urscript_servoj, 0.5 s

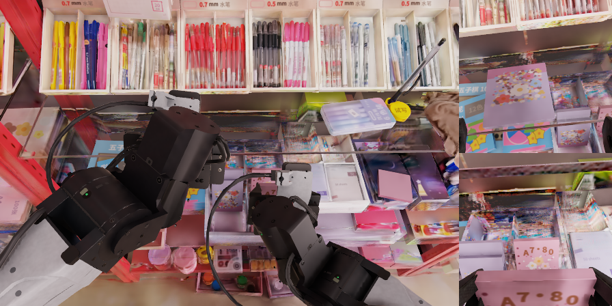R joints 46 58 35 -12 41 26, 284 -93 194, 90 0 -43, -2 -100 -3, 74. L joints -42 70 73 -44 -34 -21, 308 77 309, 84 -2 -54, -6 -100 -7, 97. Camera 5 8 712, 57 -2 -82, -2 -100 1
servoj([0.8047, 1.0137, 0.6140, -0.2055, 0.7081, 0.4601]) # right
rq_move(64) # right
servoj([-0.7407, 1.2154, 1.2806, -0.7716, -0.5900, -0.3592]) # left
rq_move(2) # left

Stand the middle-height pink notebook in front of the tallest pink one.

servoj([0.8249, 1.0806, 0.5066, -0.0069, 0.7690, 0.4101]) # right
rq_move(81) # right
servoj([-0.6424, 1.3202, 1.4470, -0.9278, -0.4966, -0.4226]) # left
rq_move(0) # left
